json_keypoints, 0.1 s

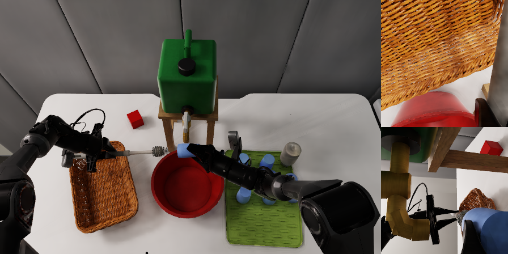R 359 1 192, 51 84 -18, -1 -21 -98, 37. L 368 257 139, 16 -41 -90, 99 2 16, 14. Camera -6 -23 896, 54 4 -84, 5 -100 -2
{"right": {"points": [298.2, -100.5, 213.7, 359.3, 6.5, 219.6, 358.7, -5.2, 164.0]}, "left": {"points": [348.6, 306.4, 246.3, 384.7, 257.3, 141.5, 350.7, 256.5, 135.8]}}

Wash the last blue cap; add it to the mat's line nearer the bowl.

{"right": {"points": [289.1, -108.9, 218.9, 350.0, -6.2, 203.2, 349.9, -11.1, 183.8]}, "left": {"points": [344.3, 308.4, 245.5, 373.5, 261.2, 138.6, 353.7, 260.1, 135.6]}}
